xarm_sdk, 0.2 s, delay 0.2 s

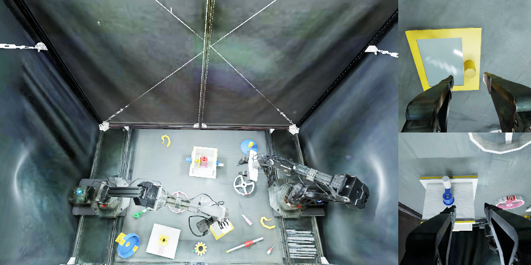R 126 -190 131, 7 56 -83, -99 10 -2, 35. L -106 -91 39, 0 -2 -100, 86 52 -1, 39. Camera -230 48 1236, 46 -3 -89, 0 -100 3
right.set_servo_cartesian([126.1, -189.7, 130.5, -178.7, 34.1, -95.0])
right.set_gripper_position(483)
left.set_servo_cartesian([-105.6, -90.8, 38.6, -179.4, 0.9, 121.2])
left.set_gripper_position(539)

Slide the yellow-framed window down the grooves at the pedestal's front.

right.set_servo_cartesian([126.0, -189.7, 130.5, -178.7, 34.1, -95.0])
right.set_gripper_position(495)
left.set_servo_cartesian([-106.1, -86.6, 18.7, -179.9, 0.3, 120.5])
left.set_gripper_position(541)
